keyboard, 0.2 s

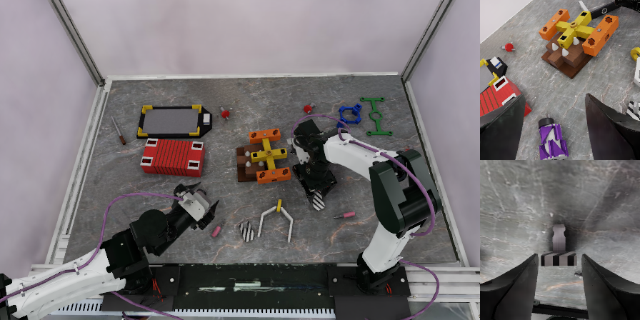R 199 923 415, -2 100 4, 92 0 39, 43. L -109 781 358, 63 11 77, 71 32 -62, 59. Camera 956, -3 86 50, 100 3 0

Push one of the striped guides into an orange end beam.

R> r2 s1 x25
